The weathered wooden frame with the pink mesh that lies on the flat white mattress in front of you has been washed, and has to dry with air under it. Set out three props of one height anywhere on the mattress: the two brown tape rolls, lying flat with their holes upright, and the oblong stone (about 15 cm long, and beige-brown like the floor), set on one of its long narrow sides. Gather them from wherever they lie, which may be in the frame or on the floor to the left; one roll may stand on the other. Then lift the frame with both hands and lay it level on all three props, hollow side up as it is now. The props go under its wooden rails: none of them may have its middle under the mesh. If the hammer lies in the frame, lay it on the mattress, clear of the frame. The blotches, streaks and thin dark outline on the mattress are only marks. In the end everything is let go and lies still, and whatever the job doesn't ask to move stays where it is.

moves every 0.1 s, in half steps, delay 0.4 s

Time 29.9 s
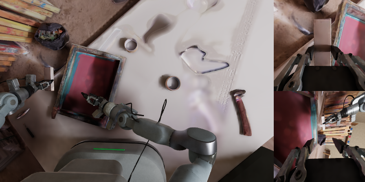C585 R413732253418534546464407504064e549657199 L352754273520588543598481493050e323630171

R492506508 L558482491508536494490
R492506508 L556482491508536496490
R490504509 L556480491508538496490
R492504508 L560478491508538496490
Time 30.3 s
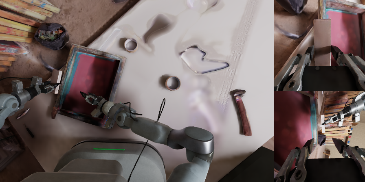C585 R411733254418534546464407504064e547658200 L364751269536585539591478465050e322628173

R492504508 L562478491508536496490
R492506506 L567476488508536494490
R490506507 L571474488508536492490
R490506507 L570474490508534494490
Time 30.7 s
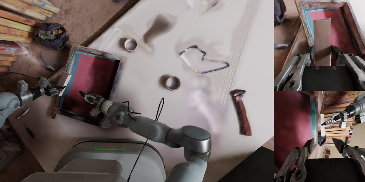C585 R409734255418534546464407504064e545659200 L376749265548582531577478441050e322627176

R492504508 L564476493508530496490
R496502506 L544480498506518496490
R496504506 L536482500504514496490
R494504506 L534482496504514498490
